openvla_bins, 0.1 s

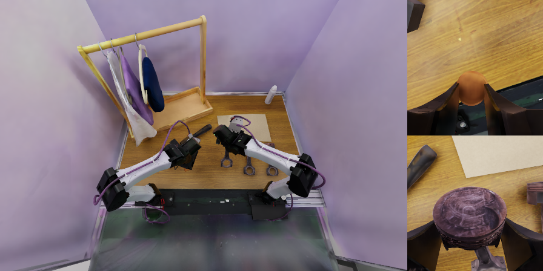R 130 20 928, 9 -32 94, 97 23 -1, 71. L -82 155 908, 17 14 98, 93 30 -20, 31. Camera 976, 0 -49 -87

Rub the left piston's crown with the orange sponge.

124 124 132 126 120 132 90 127 131 133 128 126 126 0
